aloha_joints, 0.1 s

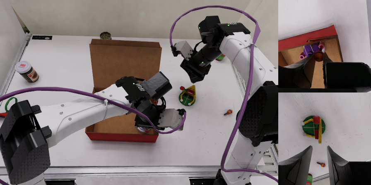R joints 7 115 107 -71 -13 -53, 407 -247 134, 16 24 -96, 87 -49 2, 30. L joints -55 112 92 -52 20 49, 216 -59 94, -11 -43 -90, -96 29 -2, 18. Camera -1 5 702, 51 -4 -86, -2 -100 4
[-0.968, 1.951, 1.610, -0.913, 0.344, 0.859, 0.20, 0.116, 2.009, 1.876, -1.241, -0.229, -0.921, 0.34]

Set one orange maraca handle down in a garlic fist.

[-0.969, 1.975, 1.612, -0.910, 0.341, 0.858, 0.00, 0.116, 2.009, 1.876, -1.241, -0.229, -0.921, 0.34]
